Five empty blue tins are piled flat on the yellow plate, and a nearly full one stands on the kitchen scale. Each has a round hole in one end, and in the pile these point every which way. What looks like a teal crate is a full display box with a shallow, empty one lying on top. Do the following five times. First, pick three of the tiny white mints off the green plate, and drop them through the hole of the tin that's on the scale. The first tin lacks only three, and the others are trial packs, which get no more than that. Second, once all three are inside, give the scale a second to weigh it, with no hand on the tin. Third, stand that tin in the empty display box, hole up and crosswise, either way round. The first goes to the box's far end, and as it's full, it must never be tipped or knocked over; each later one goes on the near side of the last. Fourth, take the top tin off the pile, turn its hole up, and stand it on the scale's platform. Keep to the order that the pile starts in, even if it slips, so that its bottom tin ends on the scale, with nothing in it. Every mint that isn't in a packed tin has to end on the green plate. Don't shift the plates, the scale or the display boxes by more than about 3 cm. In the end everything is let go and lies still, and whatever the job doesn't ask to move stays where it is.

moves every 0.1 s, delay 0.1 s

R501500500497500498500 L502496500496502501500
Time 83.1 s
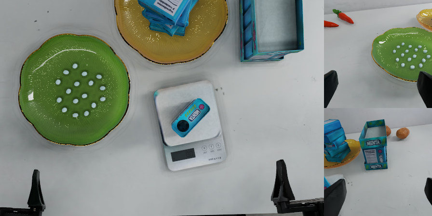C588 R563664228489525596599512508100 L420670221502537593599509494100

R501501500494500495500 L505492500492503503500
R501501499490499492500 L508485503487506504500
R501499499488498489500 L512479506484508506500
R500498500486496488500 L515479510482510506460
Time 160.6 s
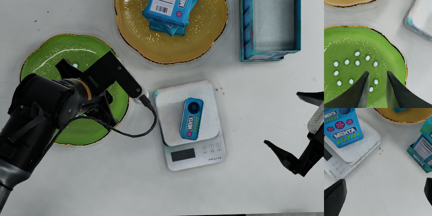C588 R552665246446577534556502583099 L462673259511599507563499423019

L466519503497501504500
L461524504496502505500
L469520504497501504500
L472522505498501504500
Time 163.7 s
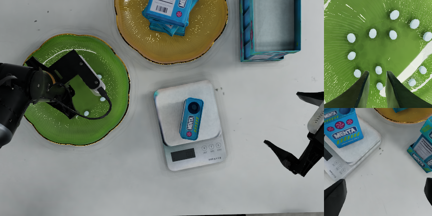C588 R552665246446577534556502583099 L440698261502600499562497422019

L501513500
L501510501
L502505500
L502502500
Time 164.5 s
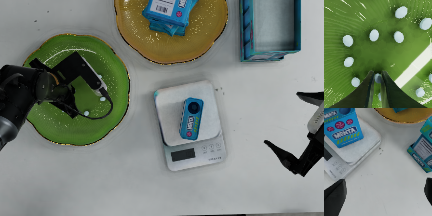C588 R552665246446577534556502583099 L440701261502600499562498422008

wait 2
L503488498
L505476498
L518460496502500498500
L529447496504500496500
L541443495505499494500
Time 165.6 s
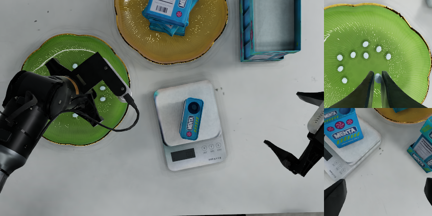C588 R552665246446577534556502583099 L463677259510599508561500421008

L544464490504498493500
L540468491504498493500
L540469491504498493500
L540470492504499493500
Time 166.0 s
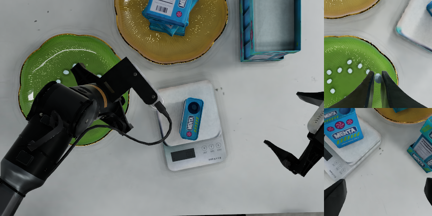C588 R552665246446577534556502583099 L477670257516598512562500422008

L540471492504499494500
L541475492504499494500
L541479492504499494500
L541483492504499495500
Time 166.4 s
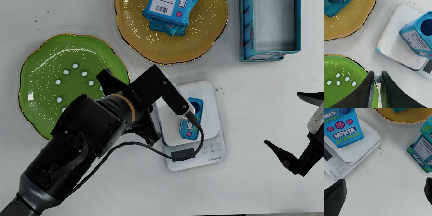C588 R552665246446577534556502583099 L489664254521597515562499422008

L540489494504498495500
L537493495504498496500
L532496497504499496500
L527496499503499496500
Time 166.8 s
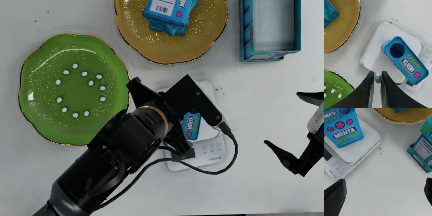C588 R552665246446577534556502583099 L502664251523596518562499422008

L521494501503499496500
L516496502503499496500
L513497502503499497500
L511499503502499498500
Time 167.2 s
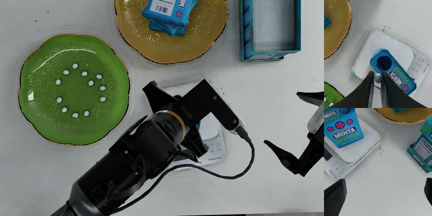C588 R552665246446577534556502583099 L507665251525595519563499422008

L509499502
L509499502502500498500
L510497502503500497500
L510497503503500497500
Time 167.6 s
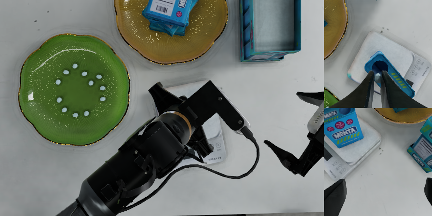C588 R552665246446577534556502583099 L509667251525595519563499422008

L507497503502499498500
L504497502
L502495502
L502493503
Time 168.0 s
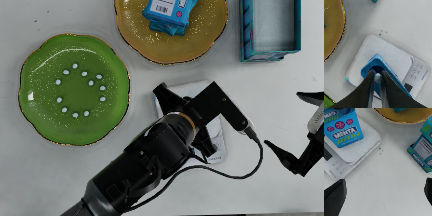C588 R552665246446577534556502583099 L510668251525595520563500423008

L502493503
L502493502
L502493502
L502494502
L502495502
L501496501
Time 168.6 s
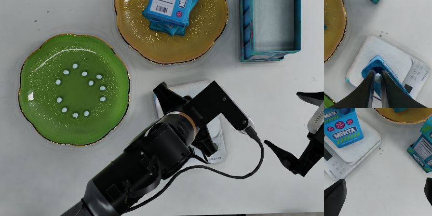C588 R552665246446577534556502583099 L510668251526594521563500423008

L500497500
hold
hold
L500499500500500499512
L500499500500500499512
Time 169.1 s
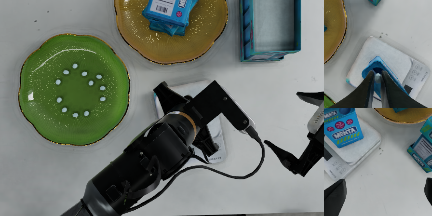C588 R552665246446577534556502583099 L511667251526594521563500423012

L500500500500500500507
hold
L499502500
L499502499
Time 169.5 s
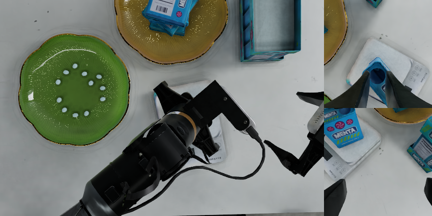C588 R552665246446577534556502583099 L511667251527594522563500423019

L487495501499501501500
L474488502499502502500
L462491501498504504500
L455497500496505506500
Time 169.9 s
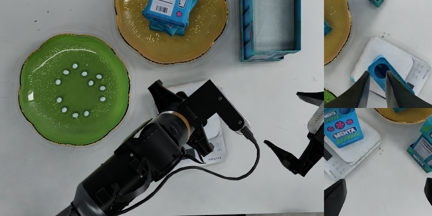C588 R552665246446577534556502583099 L505663252527594522562501422019

L453504498495506507500
L466506497495505506500
L467509496495505506500
L463512496495506506500
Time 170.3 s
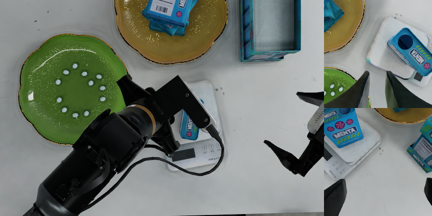C588 R552665246446577534556502583099 L491664253522596517557502418019

L457515495494507507500
L466512495495505505500
L468514495495505505500
L466517495495506506500
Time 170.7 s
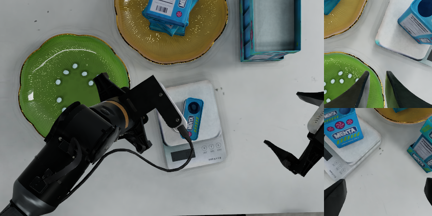C588 R552665246446577534556502583099 L480668252517598512552502415019

L461520494494507507500
L469516495495505505500
L470518495495505505500
L468521495495506505500
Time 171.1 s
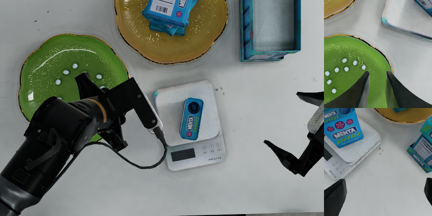C588 R552665246446577534556502583099 L470672251512599508547501412019

L464525495495506506500
L473520496496505504500
L476522498497505504500
L477524499498505504500
